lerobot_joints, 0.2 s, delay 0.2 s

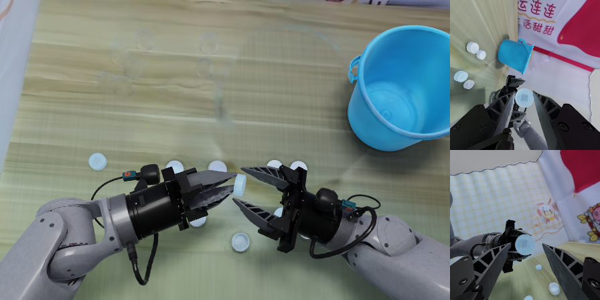R joints -85 -37 29 -97 69 -39 43, 279 -15 193, 35 89 30, 91 -24 -34, 54. L joints 114 -51 -75 -117 -136 42 10, 279 2 196, 34 -94 -7, 36 5 93, 31. Camera 139 17 862, 28 0 -96, 1 -100 1
{"right_j1.pos": -84.9, "right_j2.pos": -36.6, "right_j3.pos": 29.4, "right_j4.pos": -97.3, "right_j5.pos": 68.6, "right_j6.pos": -39.0, "right_j7.pos": 43.4, "right_grip.pos": 69, "left_j1.pos": 114.3, "left_j2.pos": -50.8, "left_j3.pos": -75.2, "left_j4.pos": -116.8, "left_j5.pos": -136.3, "left_j6.pos": 41.8, "left_j7.pos": 9.9, "left_grip.pos": 39}

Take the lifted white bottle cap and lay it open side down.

{"right_j1.pos": -85.1, "right_j2.pos": -36.7, "right_j3.pos": 29.4, "right_j4.pos": -97.3, "right_j5.pos": 68.4, "right_j6.pos": -39.2, "right_j7.pos": 43.4, "right_grip.pos": 16, "left_j1.pos": 114.3, "left_j2.pos": -50.8, "left_j3.pos": -75.2, "left_j4.pos": -116.7, "left_j5.pos": -136.4, "left_j6.pos": 41.6, "left_j7.pos": 9.9, "left_grip.pos": 0}
